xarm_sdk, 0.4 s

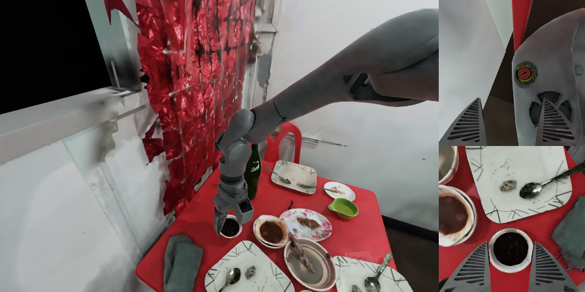R 419 -11 65, -1 -1 -100, -40 92 -1, 89. L 89 276 -303, 18 5 -98, -7 -100 -6, 119. Base. Camera 46 27 648, 84 0 -54, 0 -100 0
right.set_servo_cartesian([419.0, -11.0, 64.6, -179.7, -0.5, -156.3])
right.set_gripper_position(633)
left.set_servo_cartesian([88.6, 276.0, -302.9, -176.3, -10.2, -4.7])
left.set_gripper_position(844)
base.move(0.0, 0.0, 0.0)

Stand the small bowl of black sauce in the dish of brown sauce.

right.set_servo_cartesian([419.1, -13.9, 67.6, -179.9, -0.7, -156.5])
right.set_gripper_position(602)
left.set_servo_cartesian([88.7, 276.0, -302.8, -176.3, -10.2, -4.6])
